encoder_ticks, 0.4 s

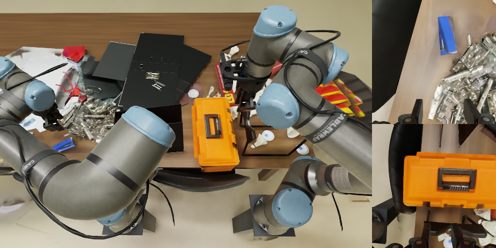R joints -37 -67 -100 -102 92 -43, 292 -127 392, -1 6 -100, 100 9 0, 28. L joints -31 -76 -116 -80 89 310, 309 551 238, 0 -2 -100, 95 32 0, 52. Camera -108 41 993, 48 1 -88, 1 -100 -1
1622,1291,905,888,3096,1557,28,1698,1185,724,1136,3058,5578,52

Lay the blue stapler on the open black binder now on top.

1601,1302,907,874,3096,1535,28,1767,1046,667,1341,3066,5608,58
